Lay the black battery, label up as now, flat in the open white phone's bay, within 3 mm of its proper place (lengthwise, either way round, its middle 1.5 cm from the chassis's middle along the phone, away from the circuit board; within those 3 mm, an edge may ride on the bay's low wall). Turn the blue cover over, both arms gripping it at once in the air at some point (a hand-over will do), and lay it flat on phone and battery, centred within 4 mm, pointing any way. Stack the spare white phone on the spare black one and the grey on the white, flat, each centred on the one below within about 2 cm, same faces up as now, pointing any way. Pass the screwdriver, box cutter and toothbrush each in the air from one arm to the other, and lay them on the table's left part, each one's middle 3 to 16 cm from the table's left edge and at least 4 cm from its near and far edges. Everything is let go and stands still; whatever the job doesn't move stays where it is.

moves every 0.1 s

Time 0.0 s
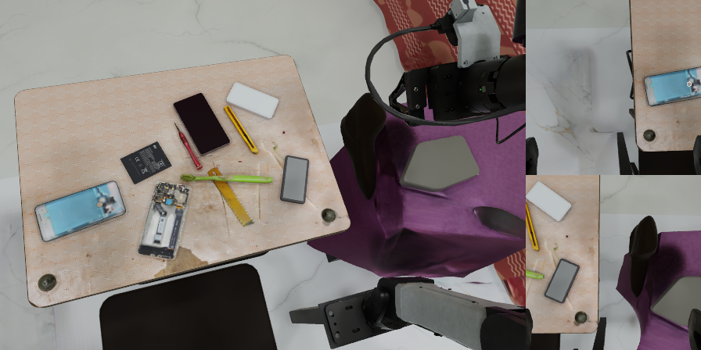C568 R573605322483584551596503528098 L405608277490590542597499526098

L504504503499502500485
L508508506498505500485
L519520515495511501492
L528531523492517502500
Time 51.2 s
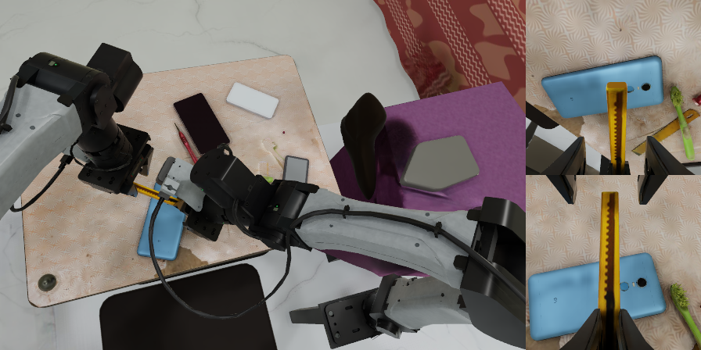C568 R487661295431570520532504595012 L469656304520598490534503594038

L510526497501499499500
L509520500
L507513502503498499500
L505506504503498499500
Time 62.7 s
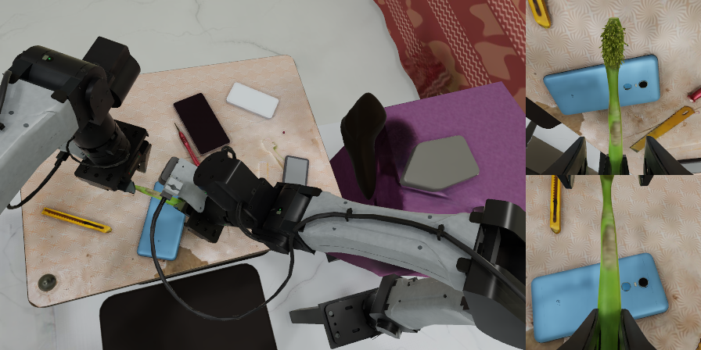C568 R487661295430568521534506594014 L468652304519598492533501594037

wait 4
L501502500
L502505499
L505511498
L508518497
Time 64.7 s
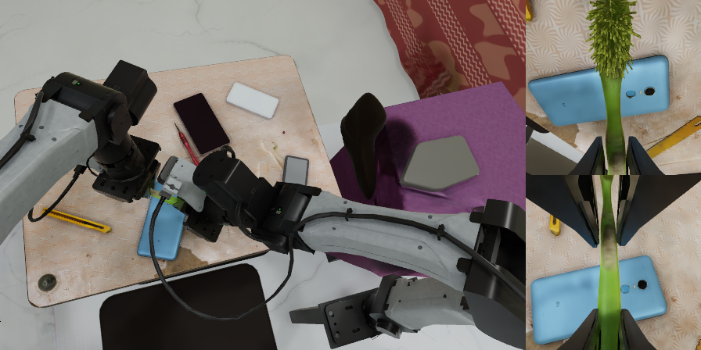C568 R487661295430568521533506594014 L472661303519598492533502594014

L501500500500500500484
L500499500500500500490
L500499500500500500490
L500499500500500500490
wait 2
R500500500499501500525
R500500500500501500525
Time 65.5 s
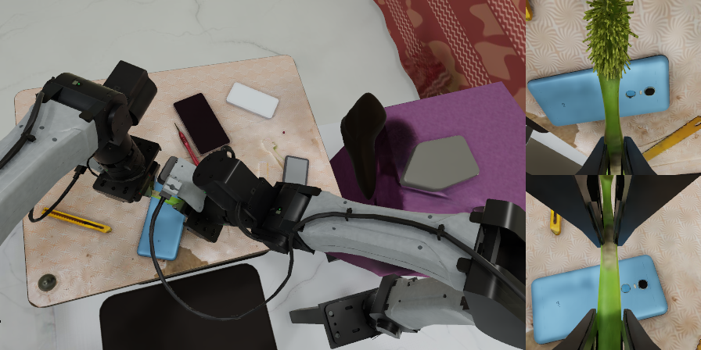C568 R487661295430568521533506594027 L472661303519598492533502594011

R500500500500501500520
hold
R504498499
R507496498
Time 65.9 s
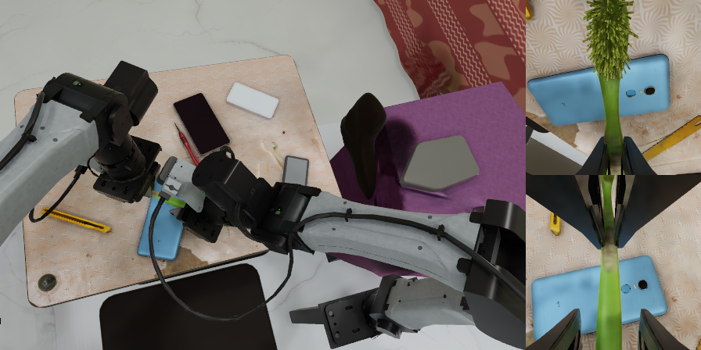C568 R487661295430568521533505594037 L472661303519598492533502594011

R514489495 L494501502
R520481493 L487502503
R521480492 L470506507500498500490
R521487493 L454511509
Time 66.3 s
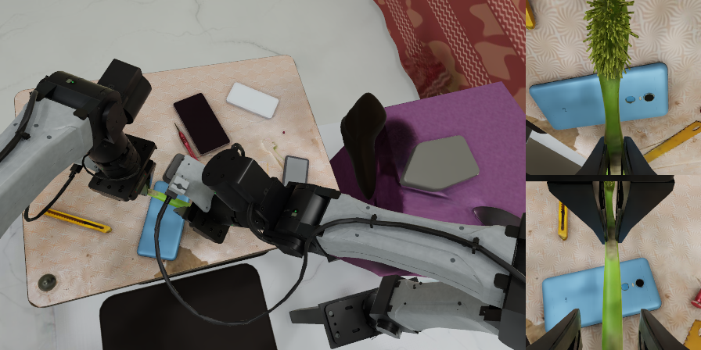C568 R489653294428566522533505594037 L468662304519598491531502595011

R517503500498504497491 L434516513500497500490
R514512507497508496491 L425517516501498500490
R511519525497519496494 L430517516502499500490
R509523542496529496500 L439518514
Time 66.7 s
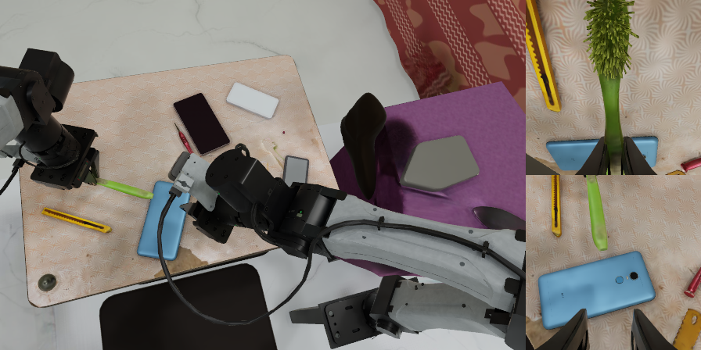C568 R492655295432569526540505591029 L444665309521598494521502598011

R508528560497540496500 L459523508500504500490
R505522573500547500500 L473524505500505500490
R503518568504545503500 L487527504501505500490
R504519559506540505500 L493531502501504500490
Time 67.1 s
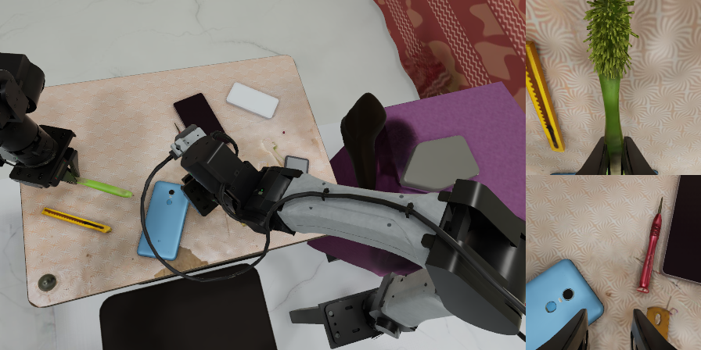C568 R491666312451573548572503569029 L436672310521597493523502597011

R506517541505528505500 L496531501500504500490
R505514528504519505500 L496528501
R504504519504512505500 L496520503
R502499514504508504500 L496515502
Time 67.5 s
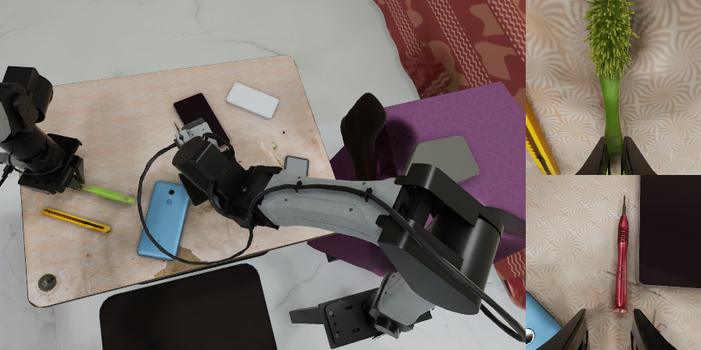C568 R491672318459571557583503556029 L436678310521597492524503597011

R503498510503506503500 L496512501
R504499508502505502500 L496511499
R504501507501504501500 L496511498
R504501506501503501500 L497510498
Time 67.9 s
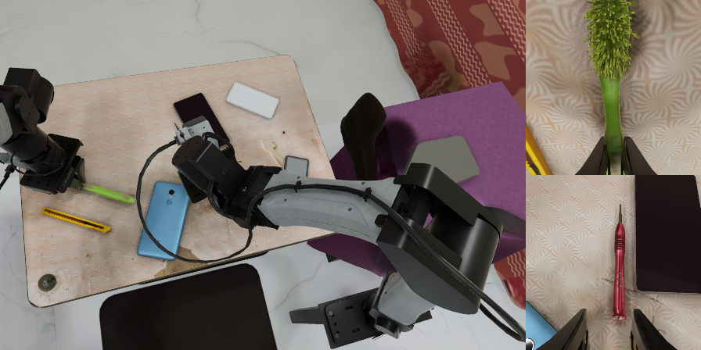C568 R491671319459569559584503554029 L436680311521597493524501597011

R504501505 L496509498
R504501504 L496508498
R503502501 L496507497
R503503500 L497507497
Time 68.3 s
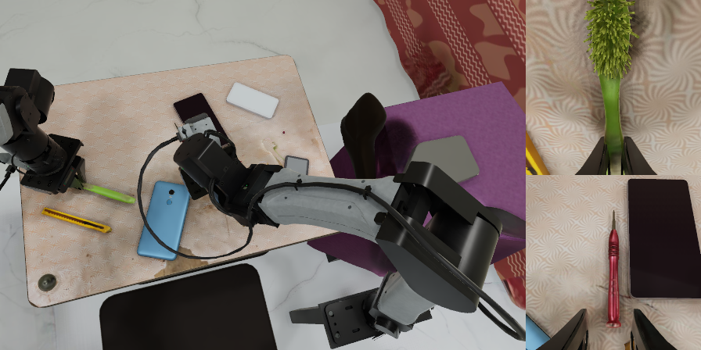C568 R491670321459568561585504553029 L436680311521597493525501597011

R503503498 L497507497
R503504498 L497506497
R502503498 L497504499
L498501500
